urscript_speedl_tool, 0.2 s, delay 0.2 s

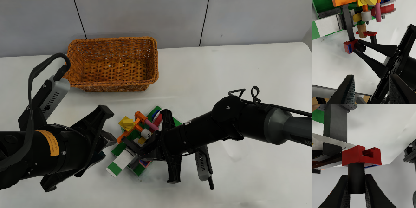R -21 552 201, -73 68 -5, 8 0 -100, 14. L -95 419 167, 40 83 39, 63 -56 54, 31. Camera 684, 0 85 52, 100 0 0

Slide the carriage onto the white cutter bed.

speedl(in_tool([-0.003, -0.001, -0.001, 0.00, -0.02, 0.00]), a=5) # right
rq_move(255) # right
speedl(in_tool([0.000, 0.000, 0.000, 0.00, 0.00, 0.00]), a=5) # left
rq_move(178) # left
